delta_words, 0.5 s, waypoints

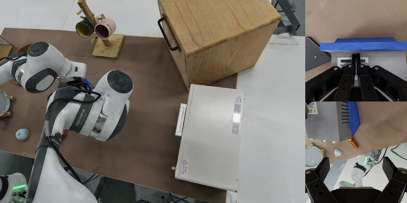R -378 681 217, -64 77 -1, 46 36 -81, 87. L -487 818 401, -2 100 0, 67 2 -74, 4. Camera 924, -17 92 35, 98 18 0

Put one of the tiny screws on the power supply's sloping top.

R right 0 tipaway 0 open 1 L right 2 up 1 near 1 ccw 2 tipright 1 close 4
